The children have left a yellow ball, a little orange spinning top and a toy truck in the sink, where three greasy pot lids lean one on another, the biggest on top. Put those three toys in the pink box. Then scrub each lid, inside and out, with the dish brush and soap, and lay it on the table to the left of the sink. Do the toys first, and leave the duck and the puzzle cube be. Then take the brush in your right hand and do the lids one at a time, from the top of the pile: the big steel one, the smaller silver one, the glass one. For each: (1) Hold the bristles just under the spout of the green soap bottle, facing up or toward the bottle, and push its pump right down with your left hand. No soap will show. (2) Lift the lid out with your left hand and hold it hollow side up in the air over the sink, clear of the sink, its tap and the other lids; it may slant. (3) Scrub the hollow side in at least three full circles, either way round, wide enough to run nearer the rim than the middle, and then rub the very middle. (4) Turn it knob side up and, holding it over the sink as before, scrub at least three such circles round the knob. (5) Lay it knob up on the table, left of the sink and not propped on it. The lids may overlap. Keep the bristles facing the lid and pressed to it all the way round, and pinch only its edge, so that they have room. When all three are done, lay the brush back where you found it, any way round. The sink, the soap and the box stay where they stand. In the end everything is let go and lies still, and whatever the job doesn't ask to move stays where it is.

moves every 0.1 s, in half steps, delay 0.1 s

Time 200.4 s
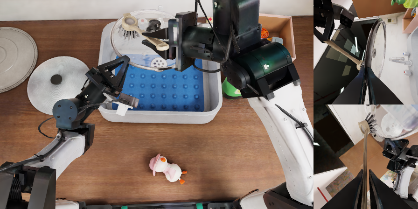C568 R491607329415537537502573432013 L481638337569467564522594524006

R504502501
R504500501
R504500501
hold
R506494505 L502498501
R510488510500504500490 L503498500500502500495
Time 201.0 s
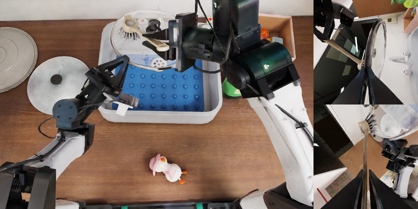C568 R491608329415537537502572431013 L481638337569467565522594524006

R527480531500510500490 L497494498
R541482551497516500490 L492494497501498498494
R564496561505514494490 L457502490500482497495
R578510556513508490490 L419508484498466496494
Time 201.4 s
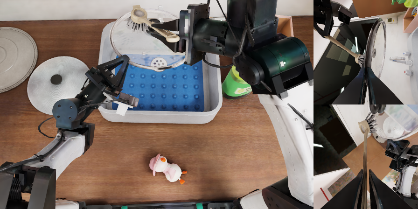C568 R498602332417536543498574432013 L481638337569467565522594525006

R605530530529494475490 L368538475490444497495
R624544501543482463490 L338568475481430496494
R638554489552478454490 L326588474476424495494
R640554483556478449490 L326590471476424495494
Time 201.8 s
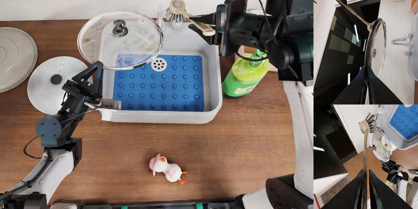C568 R519607338425543551504579439013 L460640333547467582516594528006

R640560483554478445490 L331586465478424496495
R640568488551480443490 L335582460478426496495
R637580488549478442490 L337580454478426496495
R635586484546478439490 L338580453476428495495
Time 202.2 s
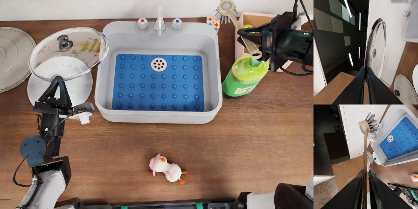C568 R547616337438551560528586457013 L431651329507476597507597524006

R630592478544476438490 L337590450472428494495
R626594472545474437490 L339598448468428493495
R617604468543472437490 L339588448468428493495
R611608466541470436490 L336580449468428493495
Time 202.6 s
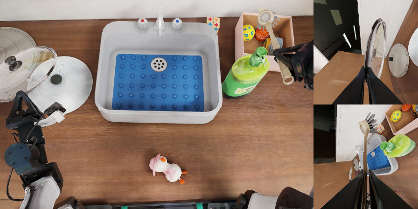C568 R569629333451556566552580470013 L406658322471485594502599516006

R599620462538468436490 L339574448469430491495
R590626460538466436490 L339560448472430494495
R577636458534466438490 L376556462480448497495
R567642455531466439490 L409564471485464496495
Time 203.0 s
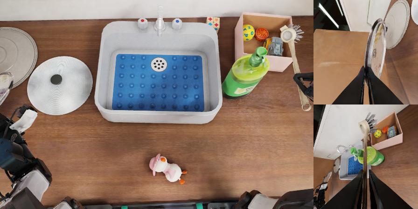C568 R592651327467559573580559489013 L376671312431504573503600498006

R555656454526468442490 L461572485491486496494
R548668453519468444490 L498576496494502495495
R541676453514472445490 L512560501496508495495
R539684455507474445490 L517556498495510494495
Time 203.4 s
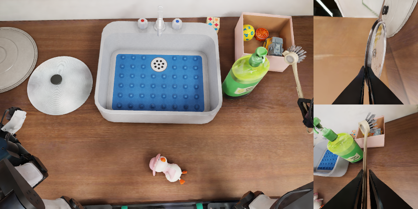C568 R606676320479559578596528505013 L367678310422503563502600497006

R534686455499480449490 L528546493495502486514
R532678461496484452490 L534532491499496482500
R515648471496490472490 L538548479495488471500
R497628478494496491490 L543570470491482463494
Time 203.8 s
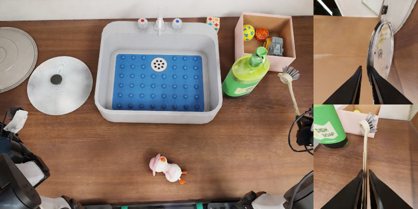C568 R616701316493560580599494512013 L368679310421505561504600498019

R481596486496498505490 L545588471485490461500
R474578488497498510490 L548594476482500461500
R471558488498498513490 L545592484483508462509
R470546487498498513490 L546590489483510462509
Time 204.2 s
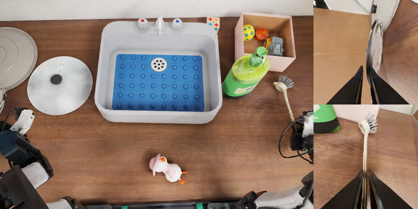C568 R618713316497560580599489513013 L371686308419519556518598492014

R470534487498498513521 L541590496482512461510
R470528487498498513522 L536584502485512461505
R476508489501498508517 L528582503486510462507
R480490493505496504500 L523584502485508461505
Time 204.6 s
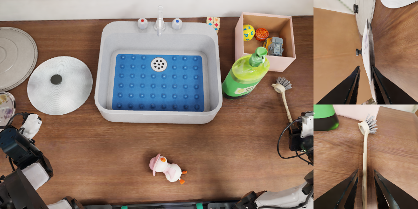C568 R618716316497560580599489513033 L375698306425540553535592480028

R488464493506496502500 L536574489488506466505
R494442495508494499500 L551562476491506473500
R496418489511492496509 L557532465494502481500
R496404485511492496509 L561512453495500486500
